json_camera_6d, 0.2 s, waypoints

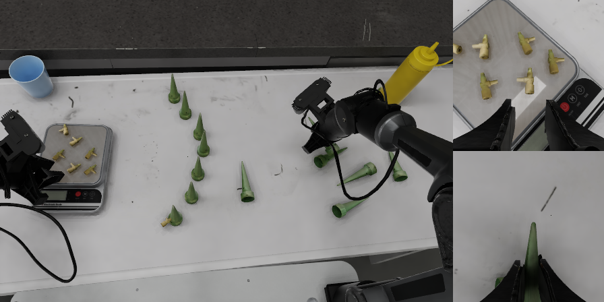R 213 -43 758, -3 9 100, 76 -65 8, 12. L -343 40 659, 32 4 95, 69 67 -27, 26. Camera 718, 9 -44 -89
{"right": {"position": [0.213, -0.043, 0.758], "rotation": [-0.653, -0.756, 0.049, 0.757, -0.649, 0.078], "gripper": 0.012}, "left": {"position": [-0.343, 0.040, 0.659], "rotation": [0.648, -0.739, -0.186, 0.690, 0.673, -0.267], "gripper": 0.026}}

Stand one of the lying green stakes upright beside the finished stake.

{"right": {"position": [0.222, -0.090, 0.757], "rotation": [-0.517, -0.834, -0.195, 0.852, -0.522, -0.025], "gripper": 0.000}, "left": {"position": [-0.343, 0.040, 0.659], "rotation": [0.648, -0.739, -0.186, 0.690, 0.672, -0.268], "gripper": 0.025}}
